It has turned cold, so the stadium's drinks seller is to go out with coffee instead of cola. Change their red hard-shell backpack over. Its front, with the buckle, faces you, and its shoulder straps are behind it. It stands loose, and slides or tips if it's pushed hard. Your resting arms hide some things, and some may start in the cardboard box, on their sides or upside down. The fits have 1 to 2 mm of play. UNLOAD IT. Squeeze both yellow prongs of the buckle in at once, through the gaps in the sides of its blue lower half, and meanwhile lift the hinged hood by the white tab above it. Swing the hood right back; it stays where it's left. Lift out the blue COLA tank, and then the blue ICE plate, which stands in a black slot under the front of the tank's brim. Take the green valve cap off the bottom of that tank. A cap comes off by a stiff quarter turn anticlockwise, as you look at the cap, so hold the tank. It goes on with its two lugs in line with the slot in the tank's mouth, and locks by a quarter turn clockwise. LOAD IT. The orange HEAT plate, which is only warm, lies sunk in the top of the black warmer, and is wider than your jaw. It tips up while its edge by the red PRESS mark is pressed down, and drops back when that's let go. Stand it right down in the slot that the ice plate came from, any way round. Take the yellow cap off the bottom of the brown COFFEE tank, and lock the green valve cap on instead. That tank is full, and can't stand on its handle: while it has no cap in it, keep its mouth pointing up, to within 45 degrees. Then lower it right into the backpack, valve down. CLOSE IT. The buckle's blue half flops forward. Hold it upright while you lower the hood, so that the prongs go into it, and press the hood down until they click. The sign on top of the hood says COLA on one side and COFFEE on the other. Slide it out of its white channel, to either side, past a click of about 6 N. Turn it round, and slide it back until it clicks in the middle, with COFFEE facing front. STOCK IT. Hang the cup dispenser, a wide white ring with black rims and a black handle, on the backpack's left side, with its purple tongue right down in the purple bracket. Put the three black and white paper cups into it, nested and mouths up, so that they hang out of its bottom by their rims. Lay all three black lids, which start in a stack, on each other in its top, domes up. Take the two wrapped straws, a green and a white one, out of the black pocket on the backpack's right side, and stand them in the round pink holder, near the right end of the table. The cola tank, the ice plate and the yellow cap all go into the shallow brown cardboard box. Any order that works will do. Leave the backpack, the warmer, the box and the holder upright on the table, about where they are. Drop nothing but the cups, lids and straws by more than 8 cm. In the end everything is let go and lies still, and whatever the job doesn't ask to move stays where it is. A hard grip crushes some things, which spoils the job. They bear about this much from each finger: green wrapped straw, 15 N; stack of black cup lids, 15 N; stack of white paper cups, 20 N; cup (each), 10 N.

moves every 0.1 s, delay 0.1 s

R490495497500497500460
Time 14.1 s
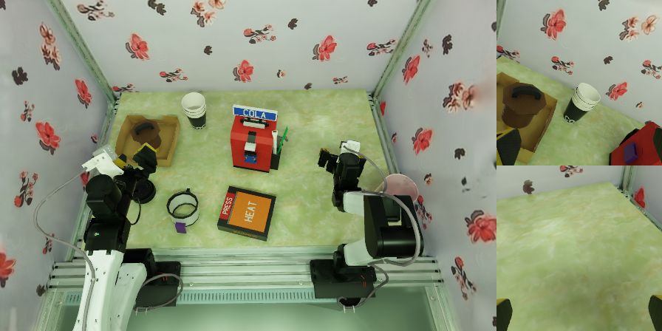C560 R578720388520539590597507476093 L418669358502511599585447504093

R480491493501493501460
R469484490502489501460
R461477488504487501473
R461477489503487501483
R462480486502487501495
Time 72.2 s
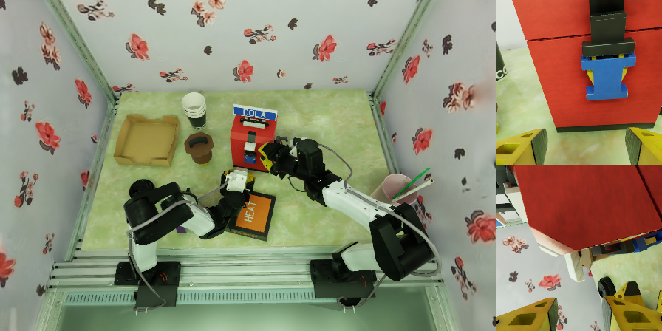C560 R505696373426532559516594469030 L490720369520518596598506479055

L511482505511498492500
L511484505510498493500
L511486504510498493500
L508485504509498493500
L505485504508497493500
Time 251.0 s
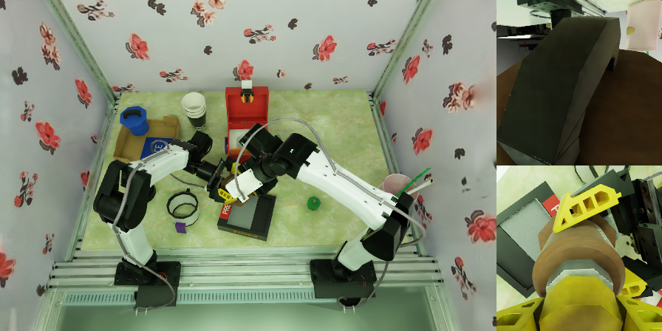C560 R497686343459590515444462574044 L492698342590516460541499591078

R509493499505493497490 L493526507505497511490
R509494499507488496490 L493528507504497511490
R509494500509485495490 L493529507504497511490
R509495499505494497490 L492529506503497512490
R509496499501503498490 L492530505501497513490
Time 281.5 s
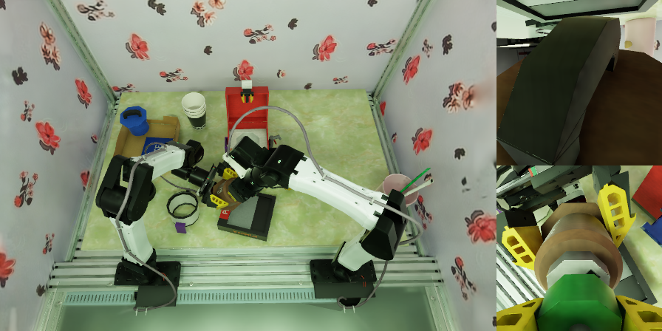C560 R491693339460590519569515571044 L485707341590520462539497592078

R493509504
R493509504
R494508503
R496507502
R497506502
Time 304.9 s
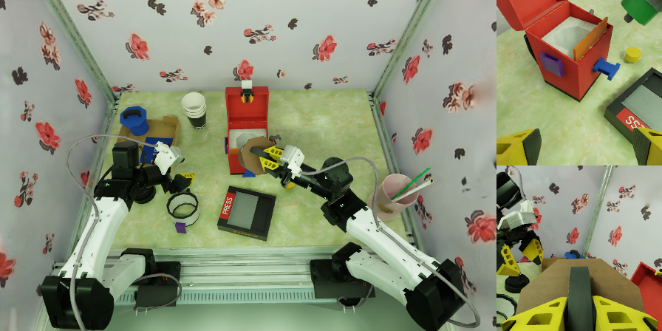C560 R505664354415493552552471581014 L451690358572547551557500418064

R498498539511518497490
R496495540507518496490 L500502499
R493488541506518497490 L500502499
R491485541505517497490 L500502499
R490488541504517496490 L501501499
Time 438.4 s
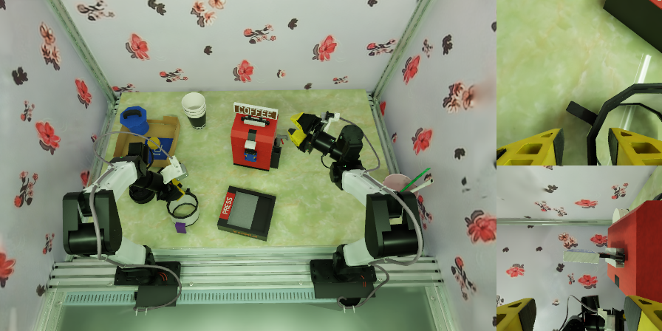C560 R528678388420498560498600500060 L440729355560579512540483410032

L499513492497499501500
L499512491497500501500
L499512491497500501500
L499511491497500501500
L499509492497500501500
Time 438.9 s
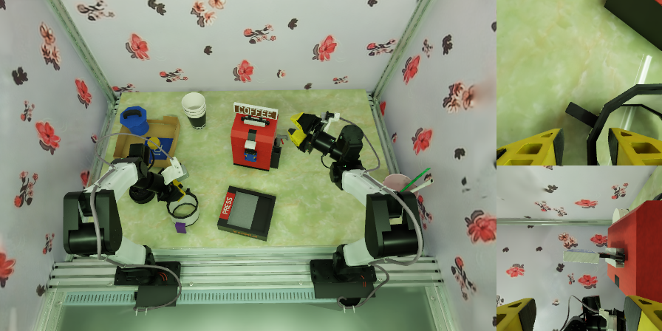C560 R528678388420498560498600500060 L440730354560579512540483410032

L499506496
L499504498
L499503499
L499502499
hold
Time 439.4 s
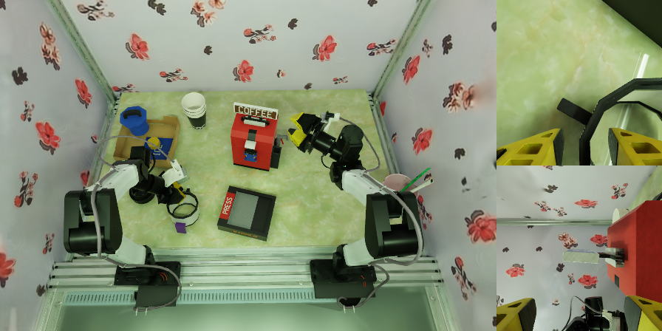C560 R528678388420498560498600500060 L440732353559580510540482410032

hold
hold
L499500500500500500474
L500500500500500500474
L500500500500500500489
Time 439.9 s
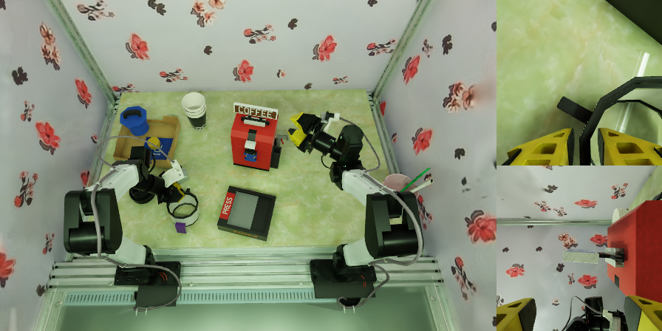C560 R528678388420498560498600500060 L439732353559580510540482410011

hold
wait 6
L500487502
L501475505
L502463507
L503452510
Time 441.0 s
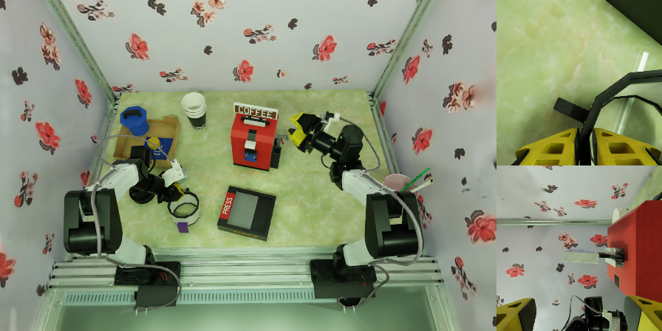C560 R528678388420498560498600500060 L439729354558581510540482410010

L504460506
L503471499
L503481495
L503483496
L502482499
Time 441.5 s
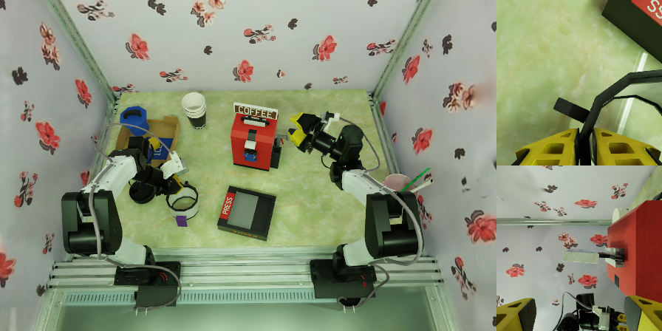C560 R528678388420498560498600500060 L439724356558581509540481411010

L502482500
L502484501
L502489501
L502495500
L502498500
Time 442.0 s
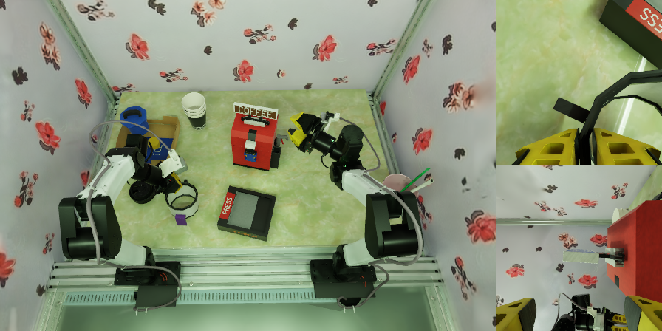C560 R528678388420498560498600500060 L440720355558581510541482410010

L502498501
L502499502
L502499501
hold
hold
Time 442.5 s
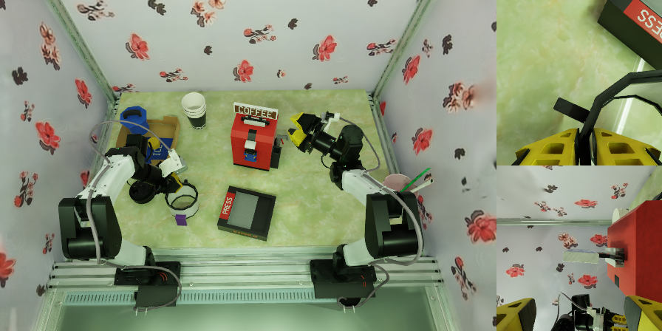C560 R528678388420498560498600500060 L440719355558581510541482410010

hold
hold
hold
L499496509500496502491
L498491518500492504491
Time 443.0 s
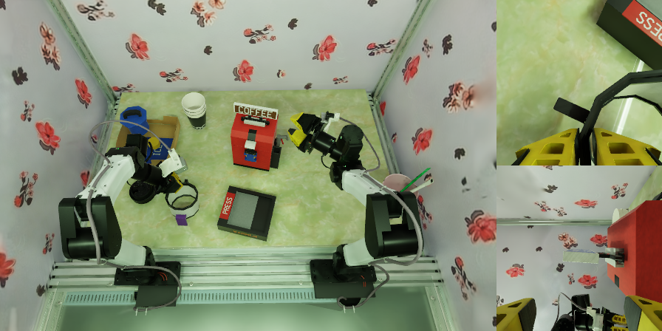C560 R528678388420498560498600500060 L440719356559580510541481411010

L496482532500485506491
L493478542498479509491
L492477547497475510491
L491480547495472510491
L490483544494470510491
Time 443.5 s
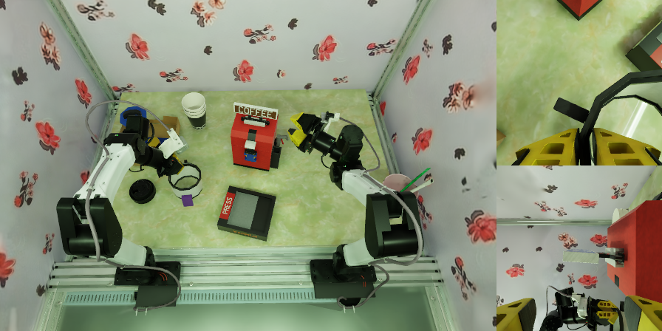C560 R528678388420498560498600500060 L442704373551582526561487422010

L489483542494469511491
L489484541495469511491
L489484540497468511491
L488487537498468511491
L487489536500468511491
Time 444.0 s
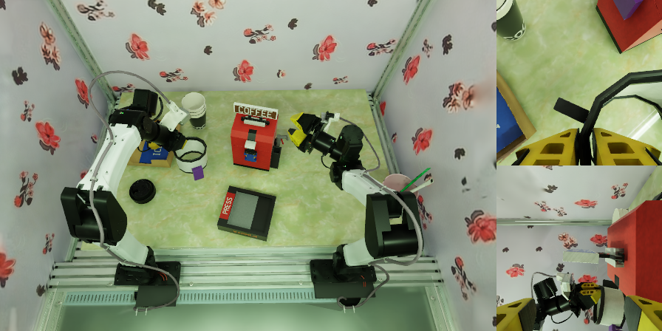C560 R528678388420498560498600500060 L442693385536586537582490443010

L488490536502467510491
L489491536503467510491
L490491536505467509491
L491490536507467509491
L492491535509467508491
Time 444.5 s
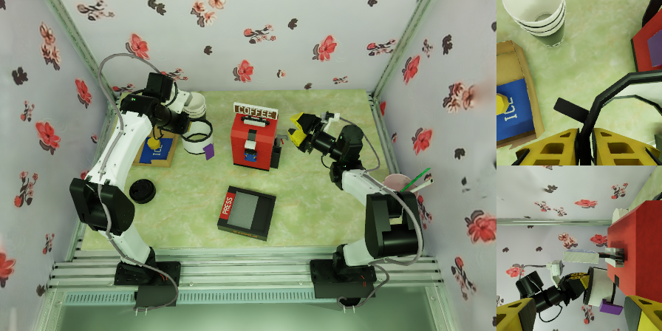C560 R528678388420498560498600500060 L445686394518586547596496472010

L494489535511467507491
L496489535512467506491
L498489536514467505491
L502496533513470504491
L504503528512473504491
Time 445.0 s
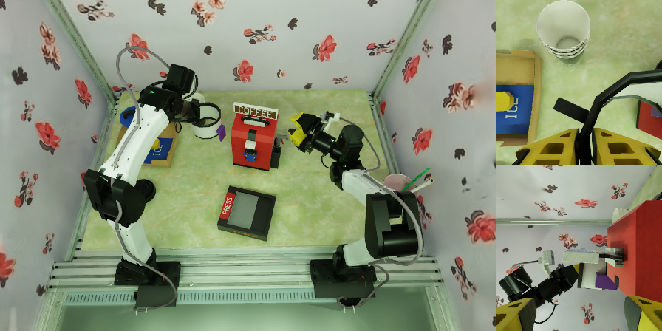C560 R528678388420498560498600500060 L451682401501582558600498501010

L504506526511477504491
L499504524510481504491
L496503523510486504491
L495502520509489504491
L497504519509492505491
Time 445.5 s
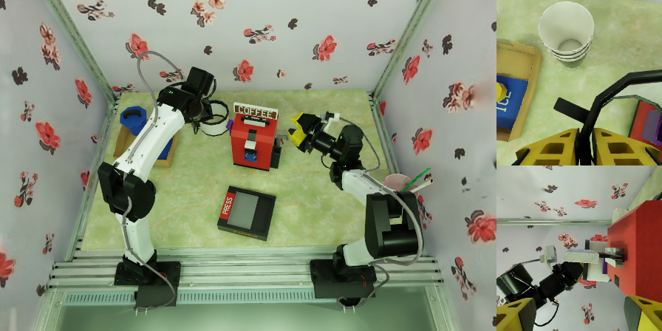C560 R528678388420498560498600500060 L455685403492581559599498516010

L498506519508493505491
L499509519508494505491
L501512519508494504491
L502515519507495504491
L502513518507495504491
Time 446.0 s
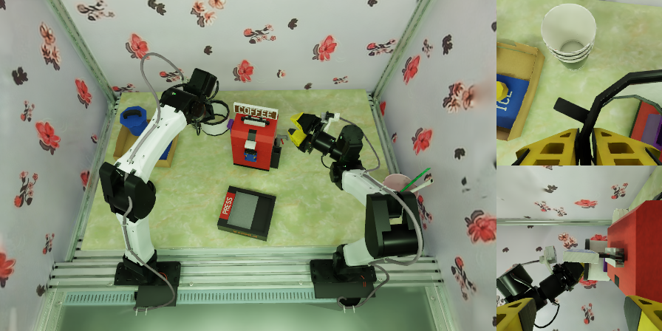C560 R528678388420498560498600500060 L455686403490580559598499518010

L501510518507496503491
L501509518507496503491
L501509517506496503491
L501508517506496503491
L501508517506496503491
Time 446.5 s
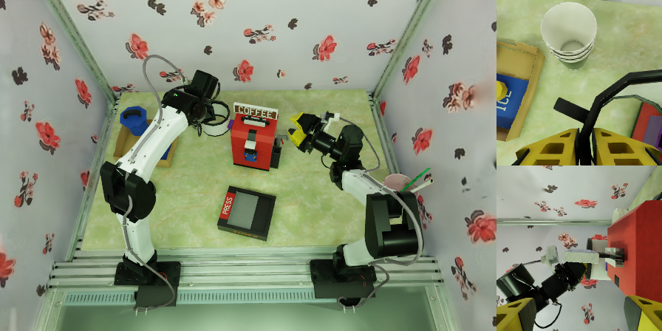C560 R528678388420498560498600500060 L455686403489579560598499519010

L500507516506497503491
L499504514505497502491
L498498510505498501491
L497493507505498501491
L497493504503499501491
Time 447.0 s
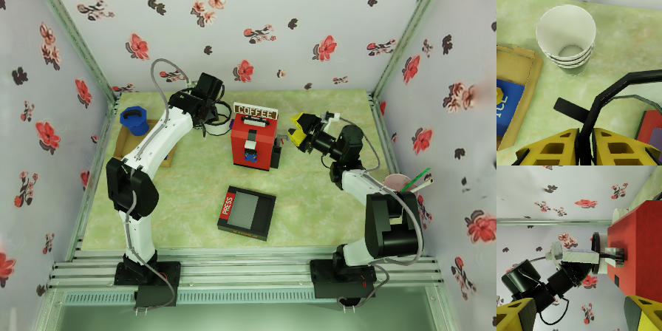C560 R528678388420498560498600500060 L456689407486576563598500521010

L496496501
L497497499
L498497499
L498498499
L498498499
L498498499
L498498499
L498498499
L498498499
L499498499
L500498498
L500498498
L499498499
L499498499
L500498499
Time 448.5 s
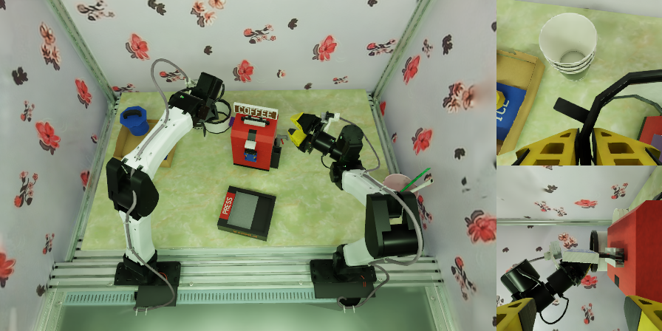C560 R528678388420498560498600500060 L456689407485576563598501522010

L501497499
L501497500
L500497500
L500497501
L500498500
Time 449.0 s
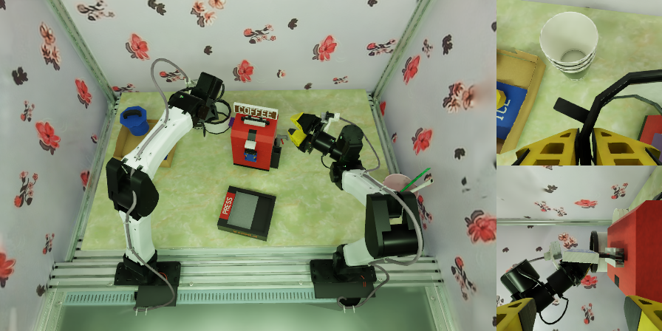C560 R528678388420498560498600500060 L456690407485576563598502521010

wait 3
L501501499501500499491
L502503499501499498491
L503507498501499497491
L503510497501499496491
L502512498501499496491
L503510499502499496491
L504507501504499495491
L504510501503499496491
L503509500502499497491
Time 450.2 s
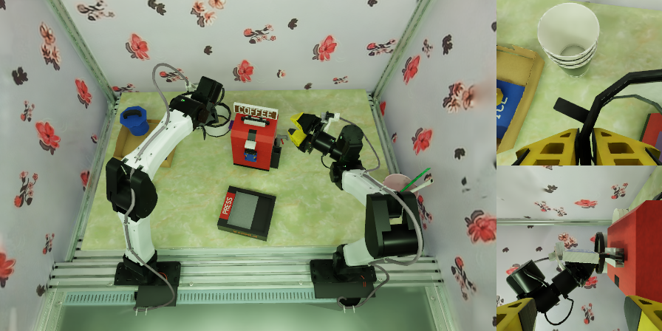C560 R528678388420498560498600500060 L456693407486576563598500521010

L502510500501499497491
L502512499501499498491
L502513499
L501511499
L501507499
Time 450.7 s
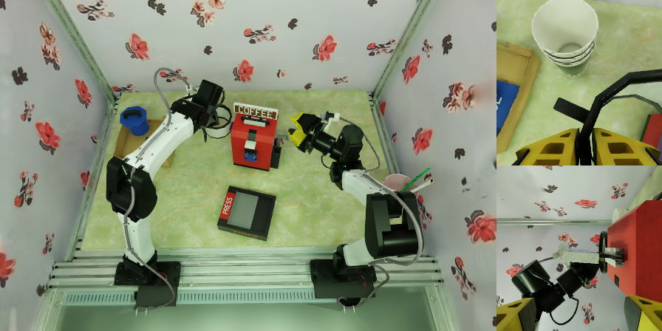C560 R528678388420498560498600500060 L456696407486576563598500522010

L501504499
L501503499
L501503499
L501502499
hold
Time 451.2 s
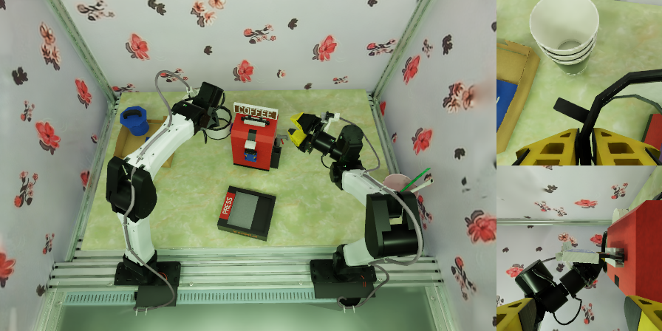C560 R528678388420498560498600500060 L456698407486576563598500522010

L501497499
L501497499
L502498500
L502499500
hold
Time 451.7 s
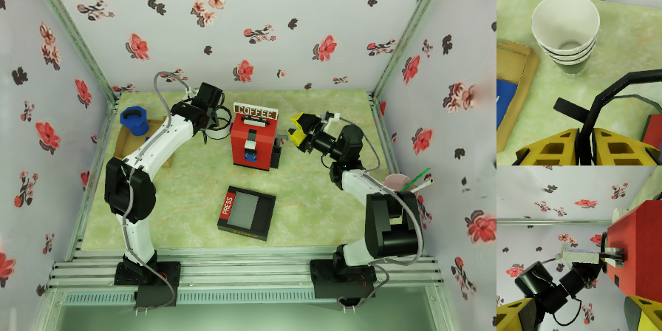C560 R528678388420498560498600500060 L456697406486576564597499522010

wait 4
L501505500
L501510500
L501513500
L501513500
L501510501
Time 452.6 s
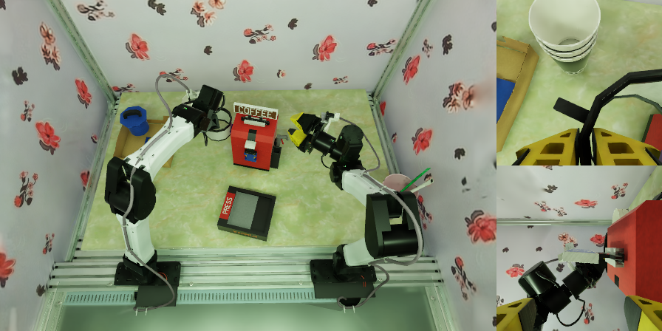C560 R528678388420498560498600500060 L456700406486576563597499523010

L501510501
L501510501
L501511501
L501508500
L501505500
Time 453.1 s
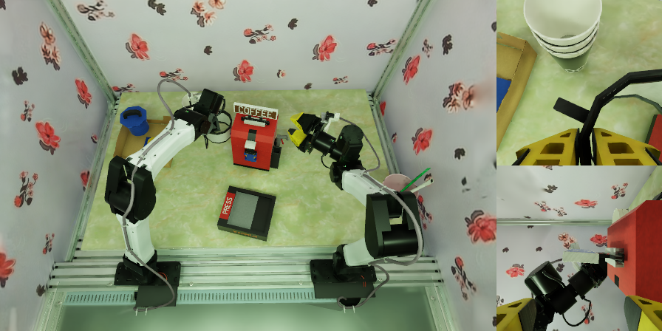C560 R528678388420498560498600500060 L456703406486576564597498523010

L501504500
L501504500
L501504500
L501504500
L501504500
L501504501
L501504501
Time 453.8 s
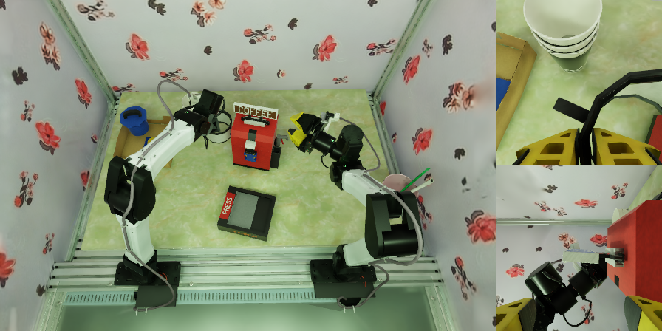C560 R528678388420498560498600500060 L456703406486575564597498523011

L501504500
L501504500
L501504500
L501504500
L500501500500500500519
L501499500500500500519
L500499500500500500515
L498499498
L497500497
L496501497
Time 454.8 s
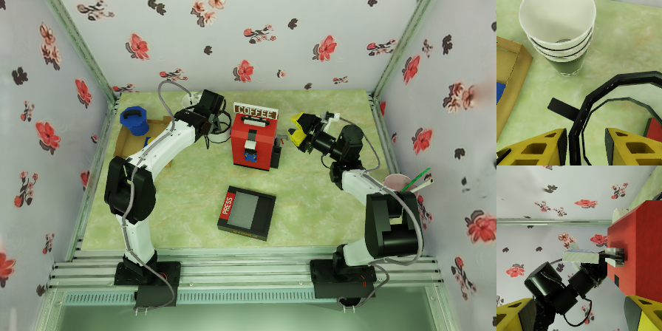C560 R528678388420498560498600500060 L457702407488574566597496522028

L496501497
L496501496
L496501496
L496501496
L496501497
L496501497
L497500497
L498499499
L498498500
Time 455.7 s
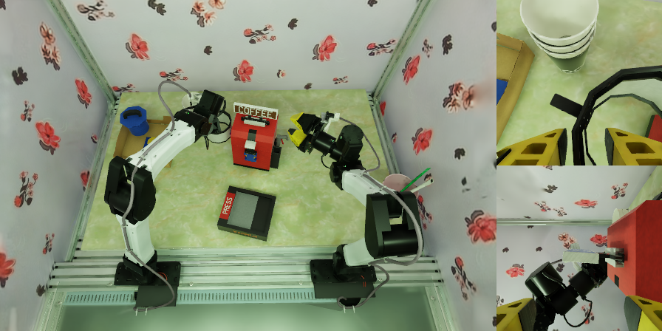C560 R528678388420498560498600500060 L457703406487576564597498522028

L499497501
L500497502
L500497502
L500497502
L500497502
L501497502
L501497502
L501497501
L501498501
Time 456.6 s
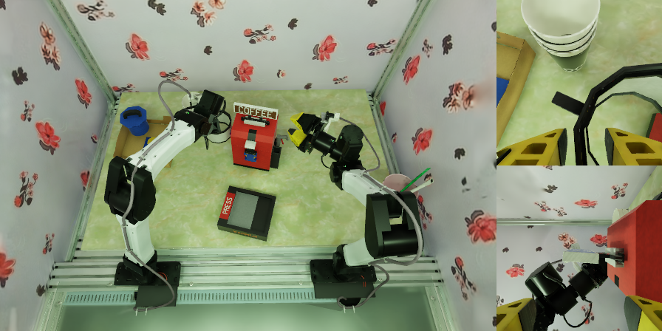C560 R528678388420498560498600500060 L457703406487576564597498522028

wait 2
L501493495
L502487490
L503474480499502499500
L505461471498505498500
L504456475498512495500
L502460483496518492500
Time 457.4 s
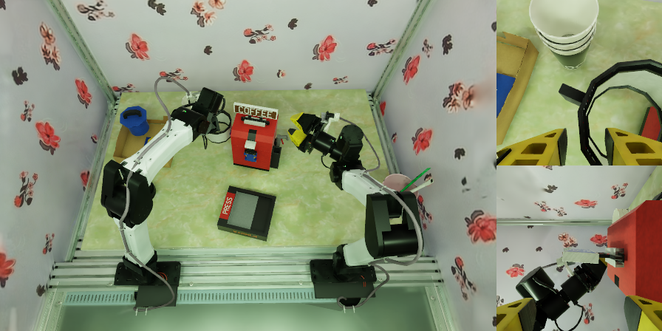C560 R528678388420498560498600500060 L457693401491576565598495520028

L494479503497523492500
L486495520498525493500
L481508530501527494540
L486509537506529492540
L500509530507525494540
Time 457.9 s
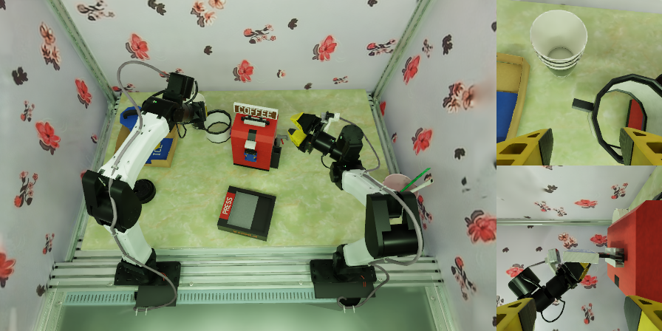C560 R528678388420498560498600500060 L447685408515574566598483497072

L504516528508526495526
L503524527507527495516
L499529527508530494500
L492532526509529494500
L494530522512529494500
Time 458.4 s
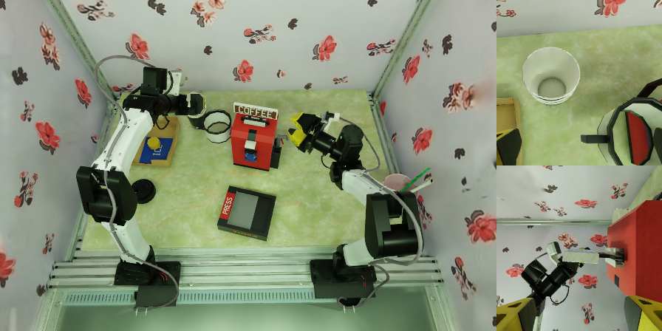C560 R528678388420498560498600500060 L442687417537566566593477471093

L499526519514530494500
L501522518518529494500
L498521518520528494500
L495523516521526495500
L493523515522525495500
